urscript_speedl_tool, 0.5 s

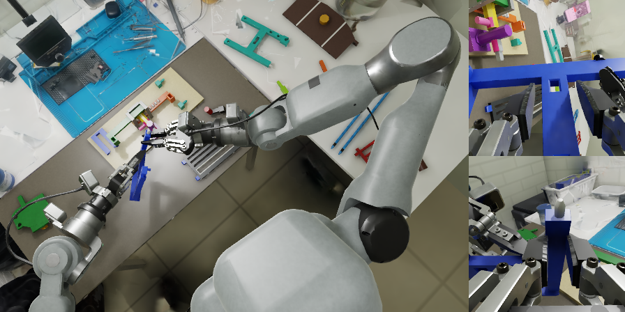R -214 851 275, -98 17 -3, 0 18 98, 18. L -232 892 241, 47 33 82, 35 -92 17, 38. Camera 1074, 0 96 26, 100 0 0

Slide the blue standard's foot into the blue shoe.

speedl(in_tool([0.000, 0.000, 0.000, 0.00, 0.00, 0.00]), a=5) # right
rq_move(255) # right
speedl(in_tool([0.000, 0.001, -0.034, 0.00, 0.00, 0.00]), a=5) # left
rq_move(155) # left
